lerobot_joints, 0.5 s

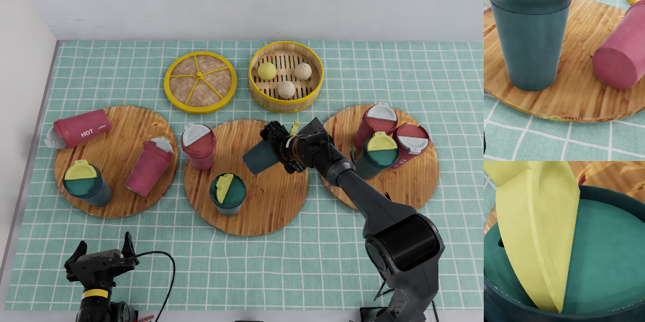R joints 25 109 -77 8 31 69, 419 -69 98, 43 25 -87, -64 -60 -48, 78. L joints 7 -2 2 2 28 -7, 164 332 104, 90 15 -40, 20 -98 7, 100. Camera 6 1 969, 39 2 -92, 2 -100 -1
{"right_j1.pos": 25.3, "right_j2.pos": 109.4, "right_j3.pos": -77.2, "right_j4.pos": 8.4, "right_j5.pos": 31.2, "right_j6.pos": 68.9, "right_grip.pos": 78, "left_j1.pos": 6.6, "left_j2.pos": -1.7, "left_j3.pos": 1.8, "left_j4.pos": 2.2, "left_j5.pos": 28.5, "left_j6.pos": -6.9, "left_grip.pos": 100}

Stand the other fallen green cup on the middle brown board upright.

{"right_j1.pos": 27.8, "right_j2.pos": 104.5, "right_j3.pos": -68.4, "right_j4.pos": 0.6, "right_j5.pos": 13.0, "right_j6.pos": 55.1, "right_grip.pos": 66, "left_j1.pos": 6.6, "left_j2.pos": -1.7, "left_j3.pos": 1.8, "left_j4.pos": 2.2, "left_j5.pos": 28.5, "left_j6.pos": -6.9, "left_grip.pos": 100}
